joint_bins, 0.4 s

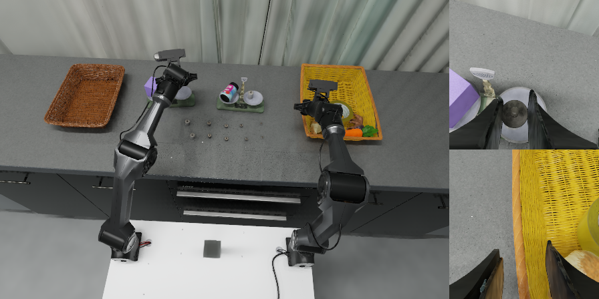R joints -7 95 -76 4 31 1, 463 -339 121, 69 -7 -72, -10 -99 0, 34. L joints -21 129 -133 25 63 -40, 558 158 147, 69 16 -70, 22 -98 -1, 23. Camera -174 -18 882, 51 -1 -86, 2 -100 2

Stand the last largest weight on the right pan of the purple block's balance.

128 128 128 128 127 128 91 130 132 132 128 120 126 46
